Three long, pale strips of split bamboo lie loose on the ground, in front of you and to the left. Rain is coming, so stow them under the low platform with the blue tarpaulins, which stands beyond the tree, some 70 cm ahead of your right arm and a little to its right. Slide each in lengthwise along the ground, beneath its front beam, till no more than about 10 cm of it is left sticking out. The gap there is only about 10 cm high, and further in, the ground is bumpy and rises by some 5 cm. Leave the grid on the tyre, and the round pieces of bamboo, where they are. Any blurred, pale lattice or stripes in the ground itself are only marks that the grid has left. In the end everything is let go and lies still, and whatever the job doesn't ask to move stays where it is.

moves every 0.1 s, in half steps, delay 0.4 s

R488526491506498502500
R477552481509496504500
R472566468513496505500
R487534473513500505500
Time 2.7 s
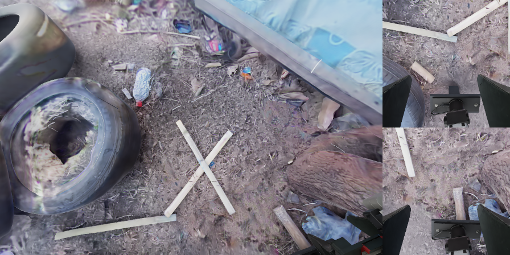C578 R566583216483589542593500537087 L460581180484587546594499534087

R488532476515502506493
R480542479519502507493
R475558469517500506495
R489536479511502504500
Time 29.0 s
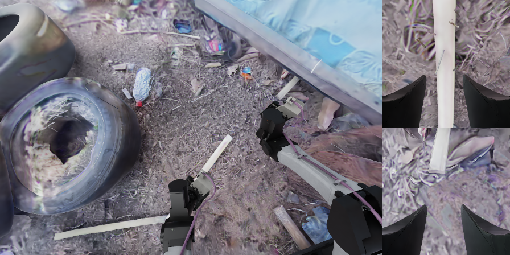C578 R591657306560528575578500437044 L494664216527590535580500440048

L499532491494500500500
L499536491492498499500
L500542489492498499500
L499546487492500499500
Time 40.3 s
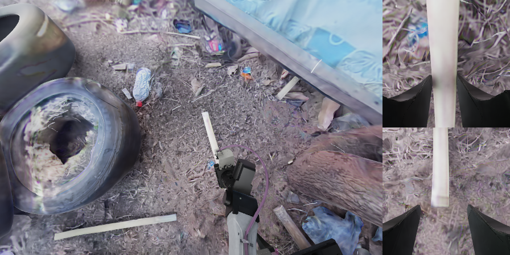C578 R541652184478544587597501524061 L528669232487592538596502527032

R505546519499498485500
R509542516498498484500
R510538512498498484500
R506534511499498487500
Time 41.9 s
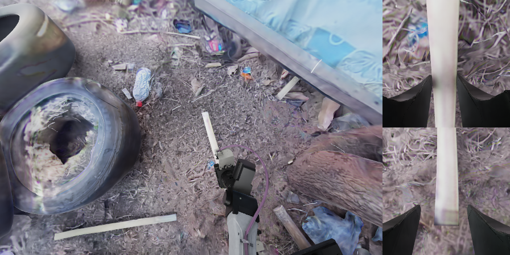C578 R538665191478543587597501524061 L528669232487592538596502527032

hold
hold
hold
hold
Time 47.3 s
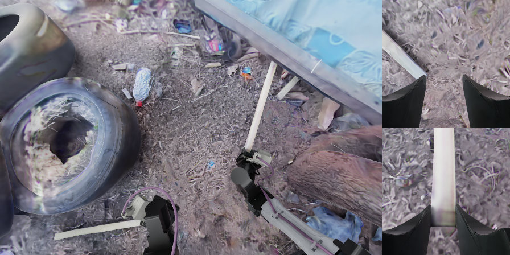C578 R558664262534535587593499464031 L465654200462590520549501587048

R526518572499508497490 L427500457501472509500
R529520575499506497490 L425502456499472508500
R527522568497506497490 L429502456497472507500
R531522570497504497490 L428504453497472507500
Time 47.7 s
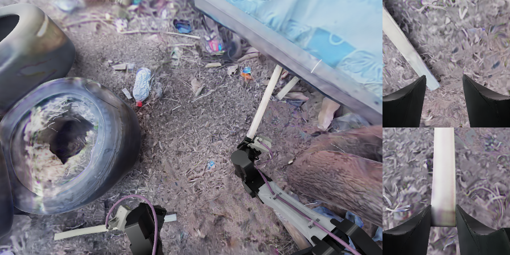C578 R561664275542534584589500455031 L454654194458590515535501594048

R530522574 L424506454497470507500
R526522566496498499490 L428508459497472507500
R530526567496496499490 L425510461495472507500
R528528571496494499490 L419508465495470507500
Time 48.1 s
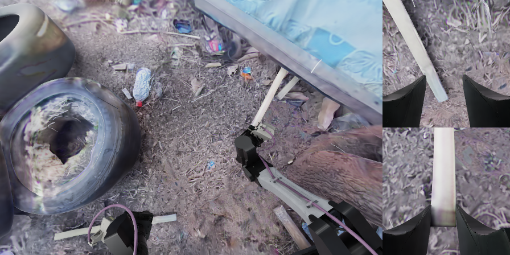C578 R567664286549532581586500449031 L443654188455589510521500598048

R522530564496492500490 L422504468497472507500
R525528568496490500490 L423510466497472507500
R528528573496490499490 L423520462495472507500
R522528566496490499490 L427522466495474507500
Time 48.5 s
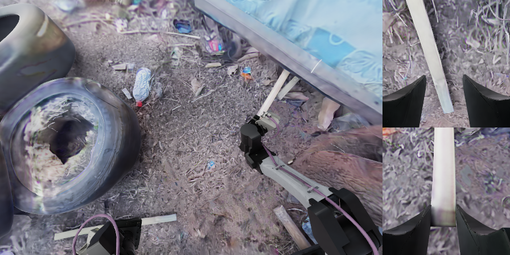C578 R574665297553529579583500444031 L433655182454589503507501600048

R526530566496488499490 L447546475495482507500
R527530570496488500490 L466566487495488507500
R522528566496488500490 L482572487492492503500
R525528568497488501490 L497558475490494498500
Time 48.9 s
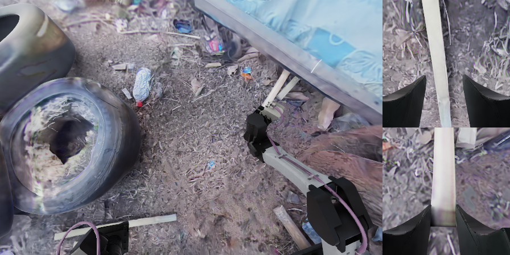C578 R580665307555528579582500443031 L423656177453588496492501600048

R524528567497488501490 L503538471490494498500
R520530565497486501490 L499522474492496499500
R510528547497486501490 L500520477492496499500
R504526540497486501490 L500520477492496499500
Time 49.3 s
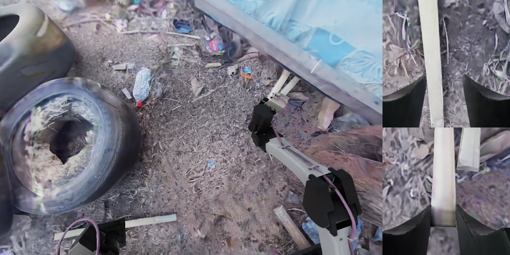C578 R587667317557527578581499442031 L417663178450587495488498599048

R500524539497486501490 L500520477492496499500
R500522539497486501490 L502520479492496499500
R502524533497488501490 L501514485494498500500
R504524529497488501490 L500506494
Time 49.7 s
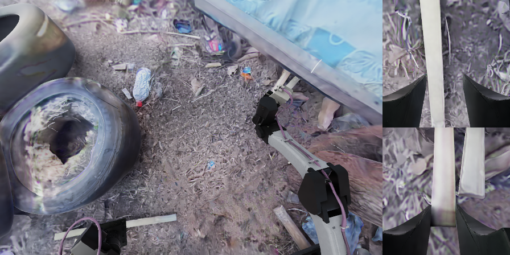C578 R593668325557526578581499441031 L417664177451587495487499599048

R500524528499488504490
R498524527499488504490
R498522527499488504490
R499522525499488504490
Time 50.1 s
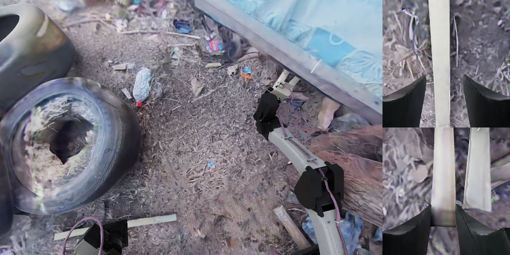C578 R595668329557525578581498441031 L417667174451587491486502599048

R497522520499486504490
R492522514499486502490
R491522512497488501490
R491522512497488503490
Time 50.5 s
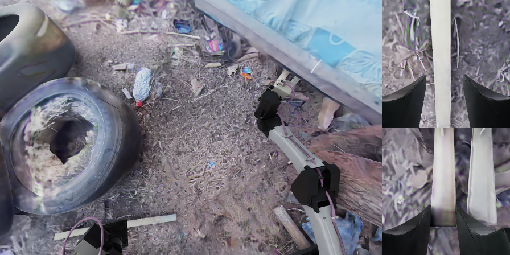C578 R596669332557525578581498441030 L417667174451587491485502599048

R489522511497488503490
R491522512499488504490
R492520510499490504490
R492518505497490501490
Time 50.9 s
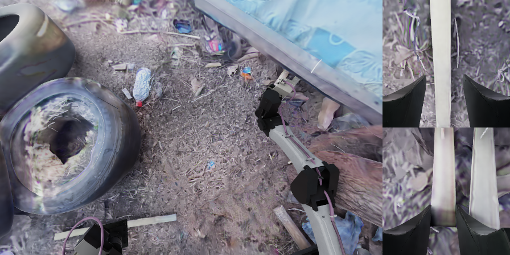C578 R597669333557525578581498442030 L417667174451587491485502599048

R492516503497492501490
R494516500497494501490
R494512498
R495512496
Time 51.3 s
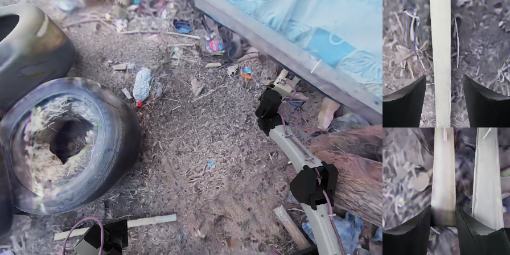C578 R597670334555525579582499443030 L417667174451587491485502599048

R498510495
R500510496
R500510496
R500510496
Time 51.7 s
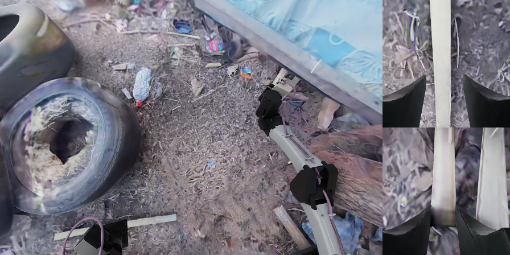C578 R596670335553525581584499445030 L417667174451587491485502599048

R500510496
R500508496
R500508496
R501508496
R501506496
R501506498
hold
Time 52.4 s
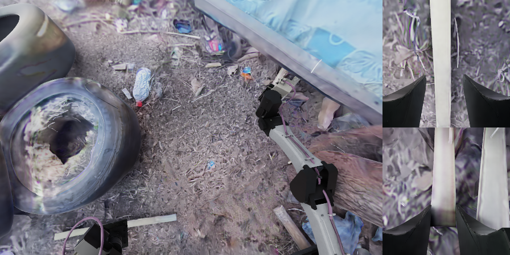C578 R596670335553525581584500446030 L417667174451587491485502599048

hold
hold
L500506500
L501512498
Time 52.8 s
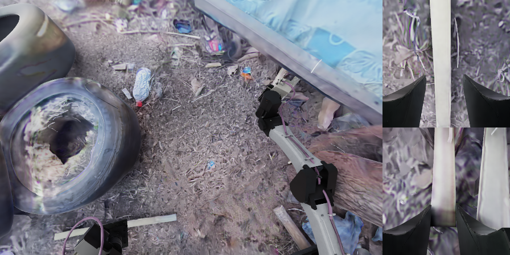C578 R596671335552526581584499446030 L417667174451587491485502599048

L501516496
L504520495
L502520494
L501518496
R502494501 L501520496
